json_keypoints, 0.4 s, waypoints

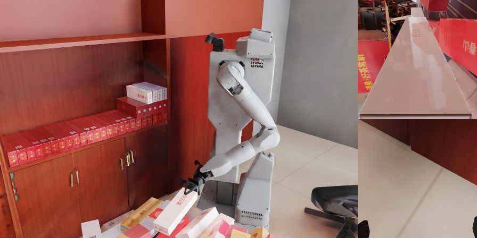R 291 -317 -237, 74 1 -67, 1 -100 0, 89. L 152 594 169, 28 94 -20, -5 -19 -98, 43. Base. Camera -184 1995 1138, 24 -91 -34, -97 -26 0
{"right": {"points": [202.3, -317.6, -156.3, 291.0, -262.1, -236.5, 291.9, -371.3, -236.7]}, "left": {"points": [118.4, 481.1, 191.9, 150.9, 587.8, 137.4, 154.0, 599.8, 199.6]}, "base": [0.0, 0.0, 0.000]}

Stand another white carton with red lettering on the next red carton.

{"right": {"points": [202.1, -317.6, -156.3, 290.8, -262.1, -236.5, 291.8, -371.2, -236.7]}, "left": {"points": [119.8, 480.8, 194.6, 152.9, 588.6, 144.9, 155.5, 598.7, 200.1]}, "base": [-0.1, 0.0, 0.000]}
